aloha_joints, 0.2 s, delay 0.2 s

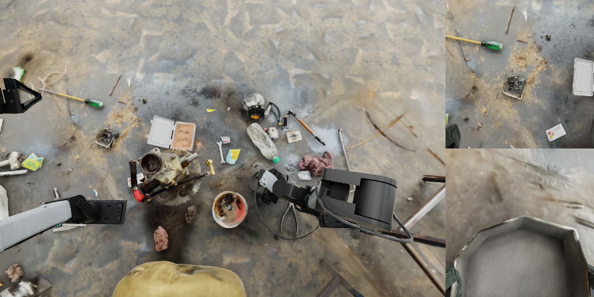R joints 72 125 18 56 6 9, 114 -156 28, 30 57 -77, 87 -49 -2, 85. L joints 12 76 98 -84 6 11, 274 485 440, 47 0 -88, 0 -100 0, 98. Camera 60 6 850, 24 0 -97, 2 -100 1
[0.206, 1.335, 1.718, -1.468, 0.102, 0.187, 1.00, 1.254, 2.179, 0.317, 0.980, 0.102, 0.159, 0.87]

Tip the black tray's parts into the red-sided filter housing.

[0.206, 1.335, 1.718, -1.468, 0.102, 0.187, 1.00, 1.263, 2.219, 0.315, 1.045, 0.161, 0.166, 0.71]
